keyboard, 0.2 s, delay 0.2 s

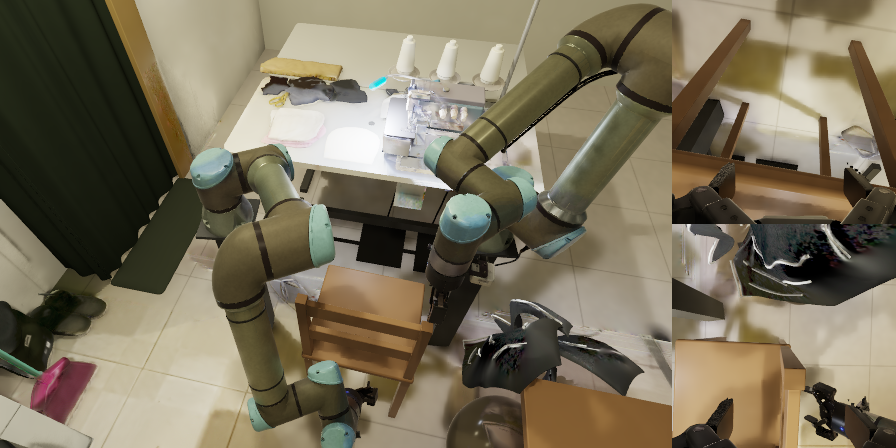R 218 818 432, 0 100 -1, -22 -1 -98, 87. L 51 1237 388, 15 76 63, -99 11 11, 88. Camera 959, 0 78 63, 100 0 0

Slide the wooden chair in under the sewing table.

R> x1 L> f11 w6 i1 e1 j1
